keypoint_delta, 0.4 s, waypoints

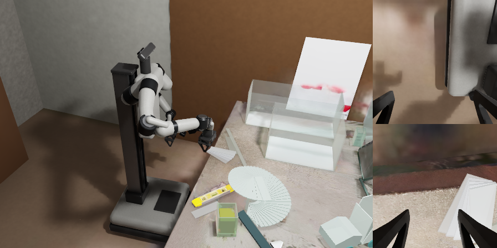R 114 1167 1473, 0 100 0, 45 0 89, 56. L -108 1528 1999, 1 100 0, -25 0 -97, 89. Base. Camera 1249, 0 56 83, 100 0 0

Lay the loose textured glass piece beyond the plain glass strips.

L500500500499500495501500504 B519502503
